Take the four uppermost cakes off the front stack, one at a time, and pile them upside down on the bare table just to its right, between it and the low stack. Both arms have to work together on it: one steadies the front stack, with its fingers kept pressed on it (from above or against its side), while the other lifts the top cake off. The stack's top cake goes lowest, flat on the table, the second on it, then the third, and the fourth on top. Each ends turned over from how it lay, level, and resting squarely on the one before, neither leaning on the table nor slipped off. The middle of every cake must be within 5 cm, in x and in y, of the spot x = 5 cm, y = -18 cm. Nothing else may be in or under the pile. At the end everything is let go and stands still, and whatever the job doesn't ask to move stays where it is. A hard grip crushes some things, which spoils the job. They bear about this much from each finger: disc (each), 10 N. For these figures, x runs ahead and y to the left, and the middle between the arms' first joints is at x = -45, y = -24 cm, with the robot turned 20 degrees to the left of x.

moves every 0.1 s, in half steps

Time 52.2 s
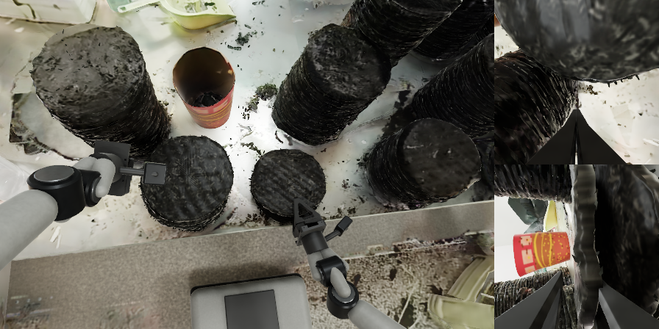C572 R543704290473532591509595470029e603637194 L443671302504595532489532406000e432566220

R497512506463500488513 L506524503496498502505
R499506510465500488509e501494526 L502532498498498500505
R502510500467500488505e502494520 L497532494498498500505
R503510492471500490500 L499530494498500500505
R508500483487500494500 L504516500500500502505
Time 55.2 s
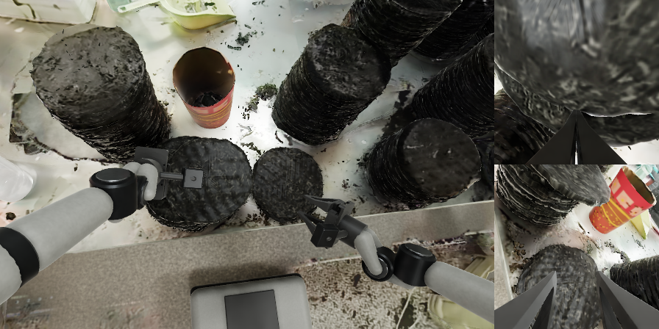C572 R541676283429543555526444578039e623599214 L460677301504595530490530405000e437569226

R450502500546454471500 L486506500500500502505
R451498508548454471500 L492512499500500502505
R444492513551454474500 L496516498500500502505e496516498
R438490515553452476500e476536515 L496518498500500502505
R438490515553454478500e474540515 L498512496500500500505
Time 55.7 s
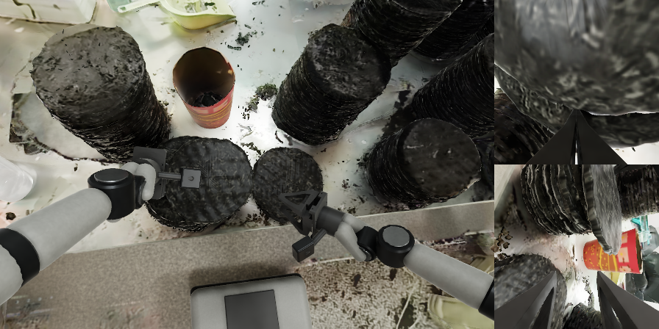C572 R528678284420542542480415549039e618606219 L458678302504595531489531406000e437571226

R438494511551456480500 L495508495498500500505
R450504494534466486500 L497508496498500500505
R462496499525476491500 L497506496498500502505
R480490502515486496500 L499506494498500502505
R492492497506492501500e498508498 L497506494498500502505
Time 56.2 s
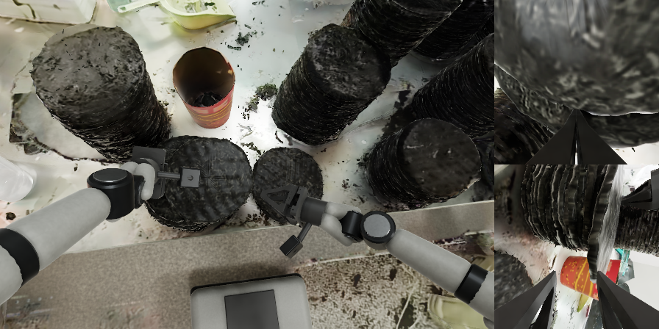C572 R519678287416542535461409517039e612611223 L458679302504595531490531406000e437571226

R497496494e501508494 L498506496500500500505
R498500496 L498506496500500500505
R495500489 L498504496500500500505
R493500489 L500502498500500500505
R495498493 L500502498500500500505
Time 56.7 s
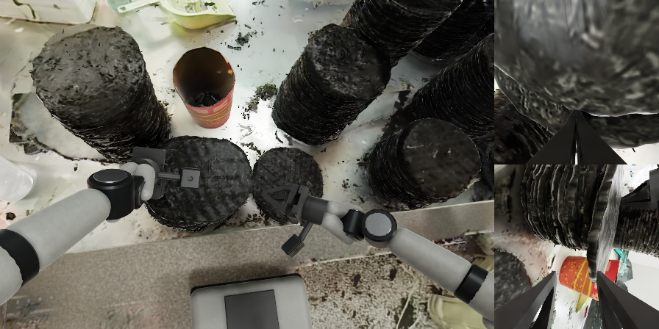C572 R519677288416542534461409515039e612612222 L458679302504595531489531406000e437571226

R497498494 L500502498500500500505
R498500496 L500502498500500500505
L500502498500500500505
L500502498500500500505
L500502498500500500505
R477502509501502506500 L500502498500500500505
